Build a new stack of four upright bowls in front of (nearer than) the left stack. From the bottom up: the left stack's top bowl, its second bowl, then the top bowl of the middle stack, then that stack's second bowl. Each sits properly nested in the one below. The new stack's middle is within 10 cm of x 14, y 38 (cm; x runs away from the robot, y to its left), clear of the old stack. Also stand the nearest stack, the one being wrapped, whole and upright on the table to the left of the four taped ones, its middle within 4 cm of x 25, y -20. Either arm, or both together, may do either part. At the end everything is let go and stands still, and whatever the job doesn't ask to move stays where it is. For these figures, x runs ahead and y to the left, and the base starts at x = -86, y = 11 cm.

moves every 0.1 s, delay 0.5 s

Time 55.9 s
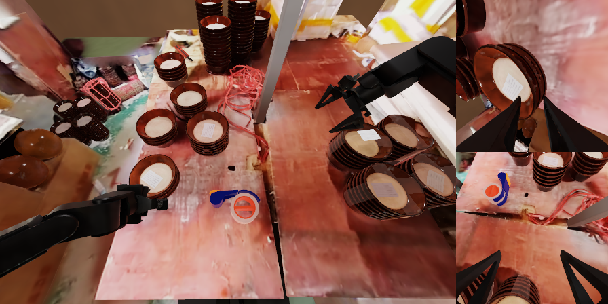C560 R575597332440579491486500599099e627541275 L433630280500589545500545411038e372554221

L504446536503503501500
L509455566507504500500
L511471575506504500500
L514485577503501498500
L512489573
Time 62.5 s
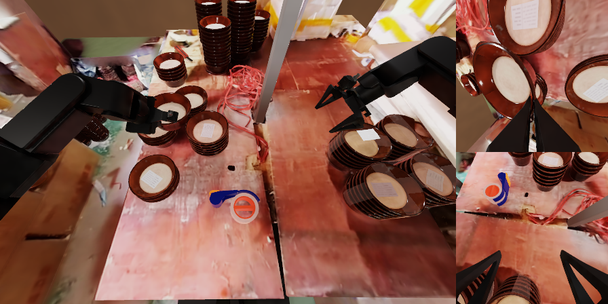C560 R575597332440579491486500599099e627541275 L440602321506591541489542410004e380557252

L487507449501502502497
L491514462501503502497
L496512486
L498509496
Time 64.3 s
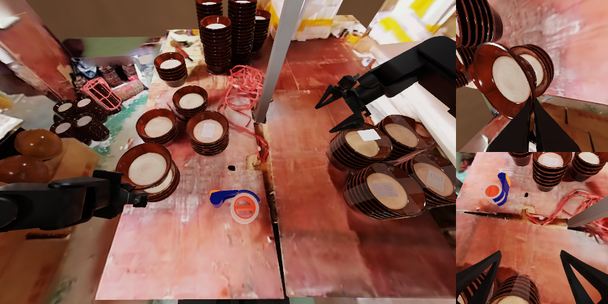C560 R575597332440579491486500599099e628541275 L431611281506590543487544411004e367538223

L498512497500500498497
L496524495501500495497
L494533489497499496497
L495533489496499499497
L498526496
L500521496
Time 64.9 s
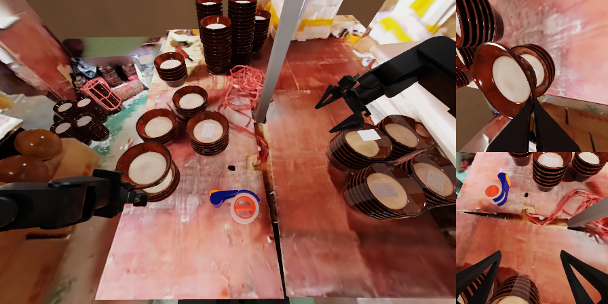C560 R575597332440579491486500599099e628541275 L431611283508588547487547413004e367538222

L499515496
L500511496
L499506497499500500535
L500503496499500500535
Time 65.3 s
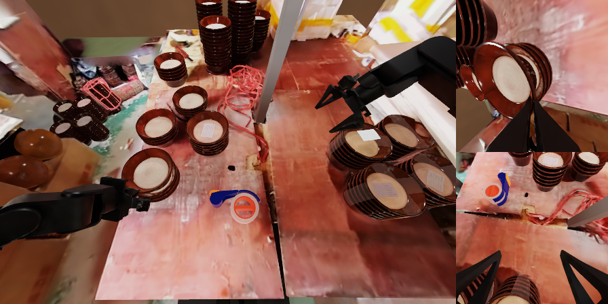C560 R575597332440579491486500599099e627541275 L429622282511588546489547412004e368542221

L500502496499500500526
L501502495499500500506
L500503494
L501503494
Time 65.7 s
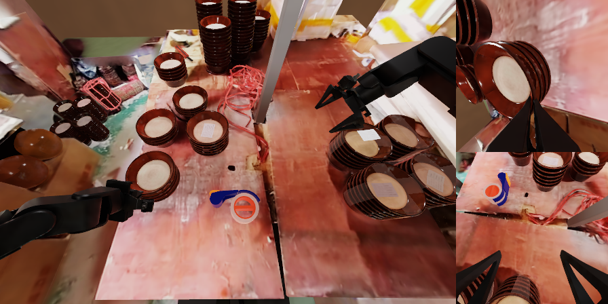C560 R575597332440579491486500599099e627541275 L429626282511588546490547412022e369546220

L501503494
L501503494
L501503495
L500502496
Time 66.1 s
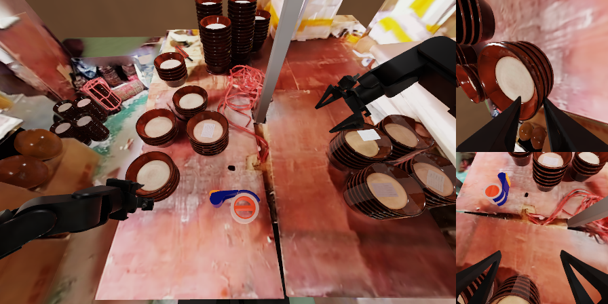C560 R575597332440579491486500599099e627541275 L429626282511588547491548413037e369546220

L500499501
L499499502
L499499502
L499499502
L499499502
L499499502
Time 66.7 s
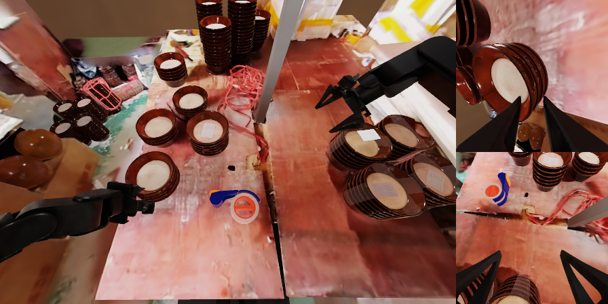C560 R575597332440579491486500599099e627541275 L430627280511589545490546412037e369546219

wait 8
Le497490512
Le496481524
L495499498e495474530
L493499498e496473532
L497499500e499475534
L495495505e500473537
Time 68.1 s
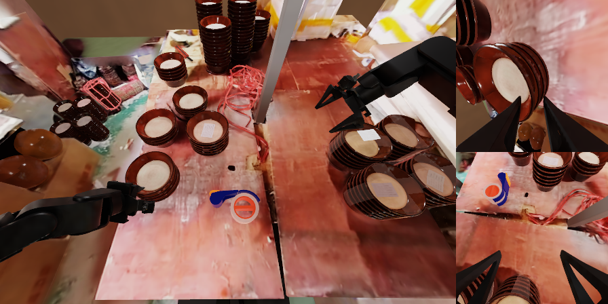C560 R575597332440579491486500599099e627541275 L431627281512588546492547412037e369544223

L492494507502498501500
L492494506502497501500
L494495506502498500500e501483520
L498497503e501486520
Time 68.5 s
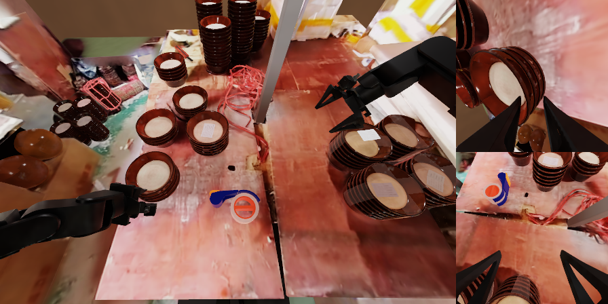C560 R575597332440579491486500599099e628541275 L432628279513589543489545411037e368540231

L497498501
L497501497
L499501498
L499501498
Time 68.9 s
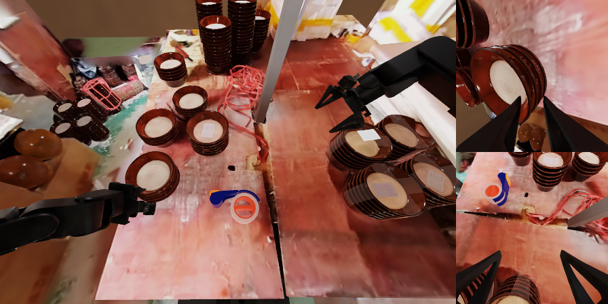C560 R575597332440579491486500599099e628541275 L430627281512588545490546412037e368537235

hold
L499498502
hold
hold
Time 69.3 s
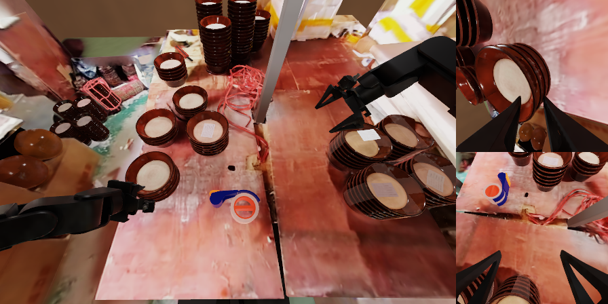C560 R575597332440579491486500599099e627541275 L430627280511589545490546412037e368535237

hold
hold
R487500502500501501500 L500484499
R474502504 L500469497
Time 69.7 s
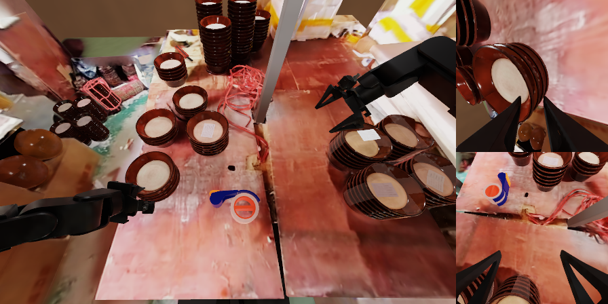C560 R575597332440579491486500599099e627541275 L430627280511589545490546412037e368534238

R458504504500499500500 L507448505500500497505
R443499510 L515437514499501493505
R432500509501496502500e475496530 L525451544498502486516
R431500508501497504500e472499529 L530474560494501481513
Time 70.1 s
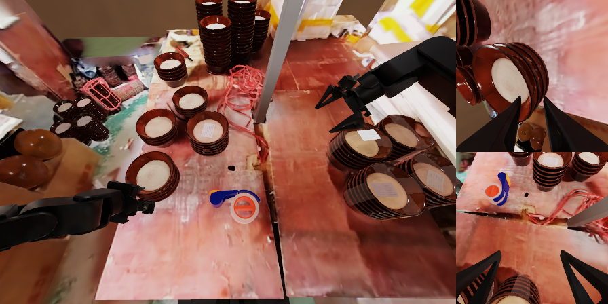C560 R572598333439579492489501599099e626541276 L428625280510590543491544411037e367530237

R435500508501498502500 L530491577494500480520
R435500508500499502500 L529496577492499479514
R434501508500498503500 L524497577491497480520
R435500509501499503500 L523498576490497481514
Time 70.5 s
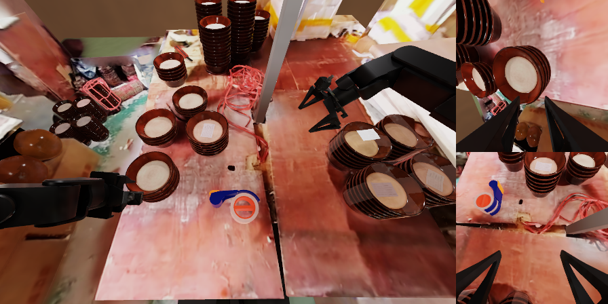C560 R555601336438578493491501600099e621541282 L432608282519592534496536407048e367525237

R439502511501500503500 L525498575490497481520
R443504509500500503500 L526498573490497481514
R454510508 L524505560491497485514
R464515504e469516509 L522512548493497489507
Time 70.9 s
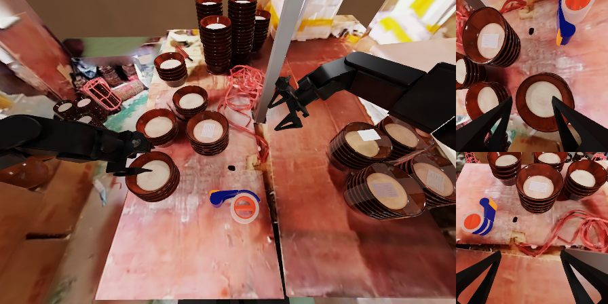C560 R529603339435576493490501600099e609544292 L444605307547586520504521402073e372533250

R480517503e480515503 L518515526495499494500
R488516500498502501500 L514515514
R497510501 L510507504
R499504502 L509504500
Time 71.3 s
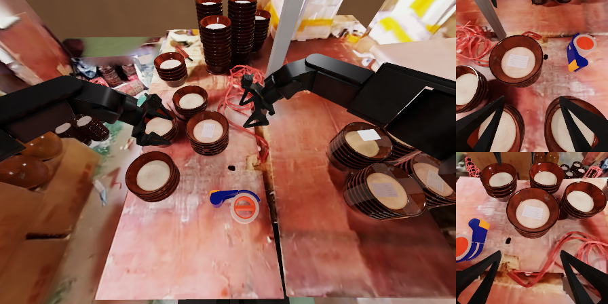C560 R506603342432573494490499600099e595548299 L454604332569572509508505400096e382542269

R499502501 L509503499
R499502500 L509503498
R498501500 L509502498
R498501500 L509502498
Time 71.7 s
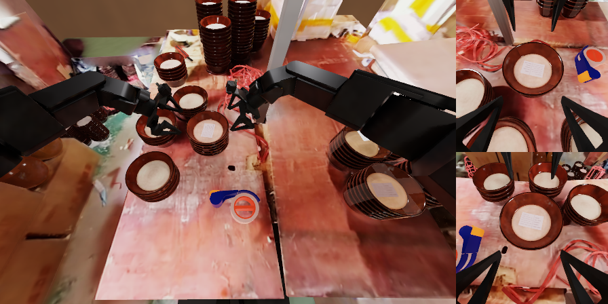C560 R501608343432573494491500600099e588552301 L458608340572569508511500401099e389546277

R498502499 L508502498
R499502500 L504501499
hold
hold
hold
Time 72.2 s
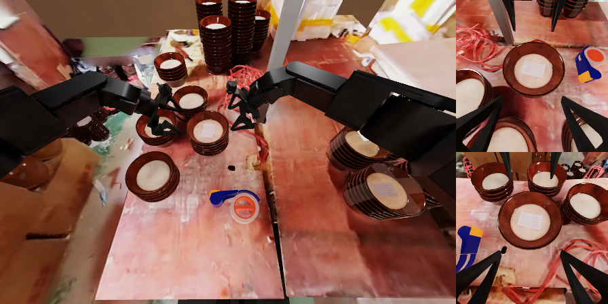C560 R500608343432573494491499600099e588552301 L459608340573568507510500401099e390546278

hold
R502508499 L497510498
R505517498 L492520496500500499500
R505529497 L493531496
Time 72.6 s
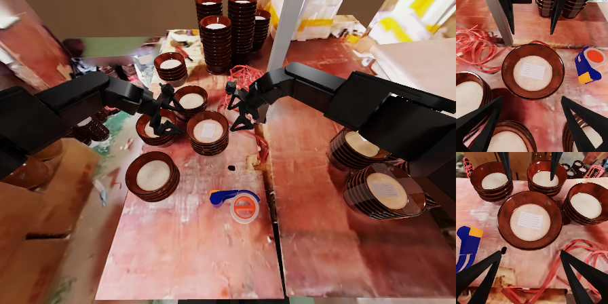C560 R500609343432573494491500600099e588553301 L460608340573568507509500400099e390547278

R503535497 L496536498
R496531498 L505529502
R492526498 L510523503
R487515498 L513512502
R484507497 L516504501
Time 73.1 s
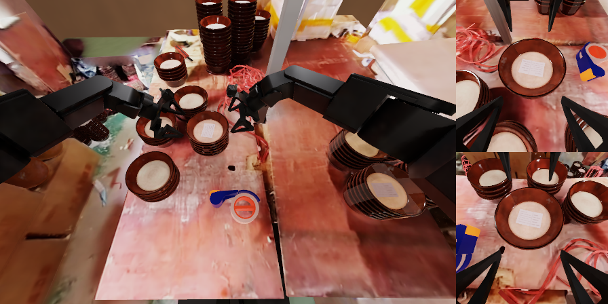C560 R501616343432573495491498600099e586555300 L457617338572569506508500400099e392550279

R486500496 L514498500
R490498495499499500500 L512496499500501498500
R489495494499498503500 L513494497500502496500
R485493492499497504500 L517493497501503496500
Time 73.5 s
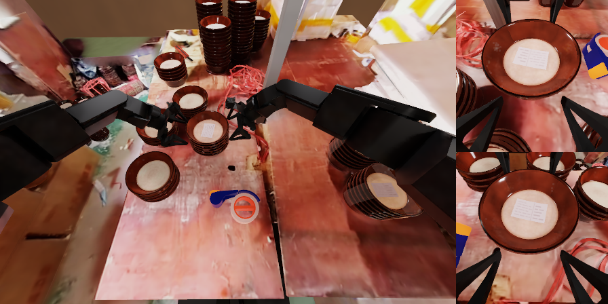C560 R497624343432573495491499600099e582559300 L461625339572569507509500400099e396554280

R478490489499496504500 L524490495501504495500
R470485485500494506500 L533487493501506493500
R464479483500493508495 L540481493502507491495
R458473481501492510495 L546475493503508490495
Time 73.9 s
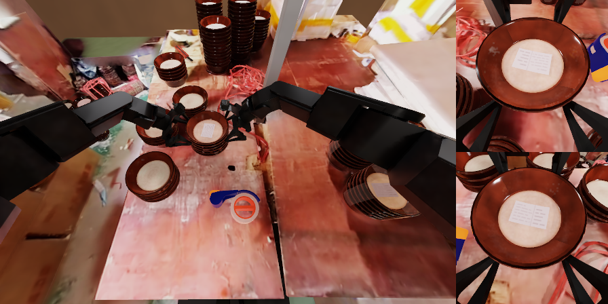C560 R496625342433574495491499600099e580559301 L463625339572569507509500400099e397555281

R455468482501492511495e486503502 L548469495504508489495
R452462482502491512507 L550464496505508487507
R449455484503491513500 L551458497505509486500
R446449483503490514500 L553451498506509485500
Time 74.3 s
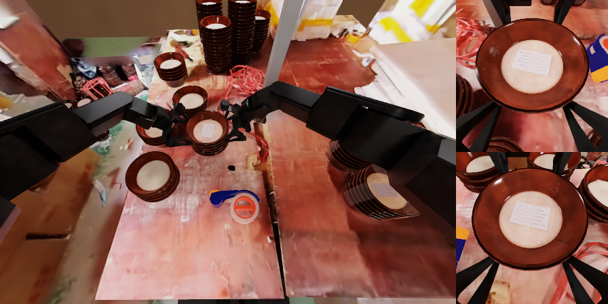C560 R496625342433574494491500600100e580560301 L463625339572569507509500400099e397555281

R447443482503490515500 L552445499506509486500
R447437482503490515500 L550440498506509486500
R449433483504491515500 L551437500507509486500
R451431485504491514500 L550435501507509486500
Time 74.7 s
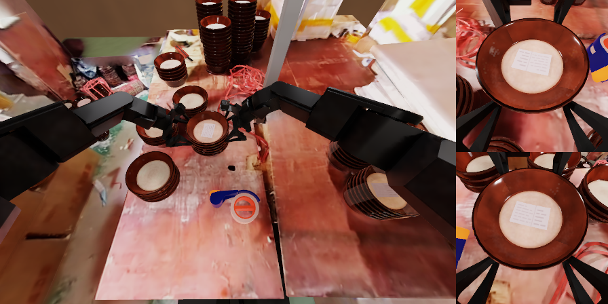C560 R496625342433574494491500600099e580560300 L463625339572569507509500400099e396555280

R455431485504490514500 L553436501507509486500
R458433486505490514500 L555439500508509486500
R465438483505491513500 L562444495507509485500
R471442480504491512500 L566447492506510485500
